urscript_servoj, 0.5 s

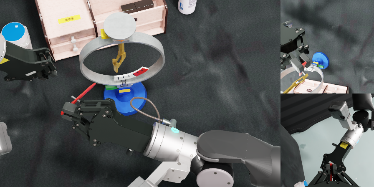R joints 39 34 -82 -97 -25 -7 -29, 390 140 245, 45 87 22, 26 -36 90, 5. L joints -110 48 123 -85 24 -48 -19, 486 169 209, 16 -44 -89, 4 90 -44, 12. Camera 95 78 860, 44 -8 -89, -19 -98 0
servoj([0.6873, 0.5954, -1.4356, -1.6891, -0.4289, -0.1206, -0.5118]) # right
rq_move(237) # right
servoj([-1.9271, 0.8297, 2.1479, -1.4867, 0.4256, -0.8433, -0.3365]) # left
rq_move(213) # left

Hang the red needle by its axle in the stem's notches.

servoj([0.5978, 0.5101, -1.3286, -1.6377, -0.2103, -0.0815, -0.6090]) # right
rq_move(255) # right
servoj([-1.6692, 0.7382, 2.1030, -1.1850, 0.3431, -0.7686, -0.0849]) # left
rq_move(212) # left
